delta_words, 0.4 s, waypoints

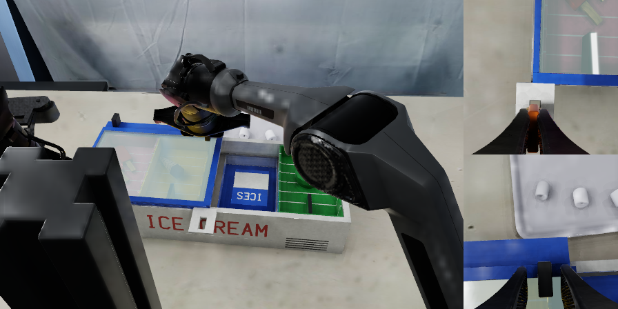R -46 478 607, 6 82 57, 99 0 -10, 25. L -273 455 431, 3 95 30, 100 -1 -9, 8. Camera 592, 0 66 75, 100 0 0

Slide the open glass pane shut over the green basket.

R right 0 tipaway 0 close 1 L right 1 up 6 tipaway 1 close 8
